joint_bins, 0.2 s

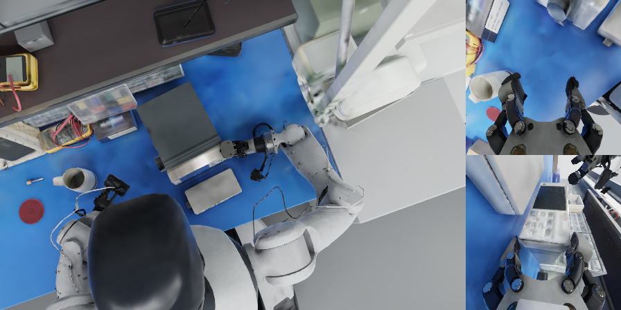R joints -72 -39 52 -68 -135 29 -72, 334 -197 55, 11 98 -15, 2 15 99, 93. L joints 102 -63 -80 -141 65 -23 -80, 288 158 129, 41 -33 -85, -76 -63 -12, 82. Camera 103 -164 1394, 16 -5 -99, -32 -95 -1

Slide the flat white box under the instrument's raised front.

128 128 128 128 128 128 128 111 114 124 155 131 135 131 112 167
